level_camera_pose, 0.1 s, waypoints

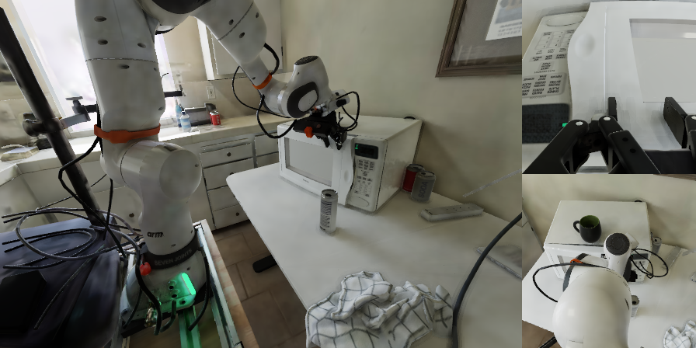R 261 265 778, 39 86 33, -64 -1 77, 47. Camera 537, -4 42 91, 100 9 0
R565566445539586533436499577047

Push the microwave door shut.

R568565447540585534436500577047
